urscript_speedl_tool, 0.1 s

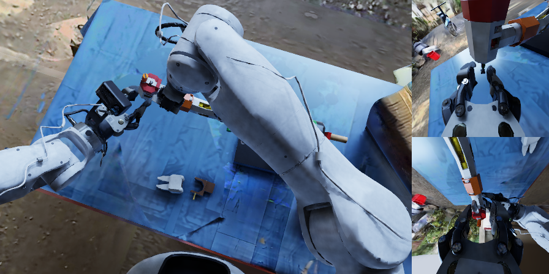R -73 627 294, -28 95 16, -44 2 -90, 41. L -153 723 334, 65 24 72, 67 26 -70, 23. Camera 857, 0 95 31, 100 0 0

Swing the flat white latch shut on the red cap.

speedl(in_tool([0.008, -0.015, -0.004, 0.00, 0.01, 0.04]), a=5) # right
rq_move(167) # right
speedl(in_tool([0.002, 0.000, -0.005, 0.00, 0.00, 0.00]), a=5) # left
rq_move(205) # left
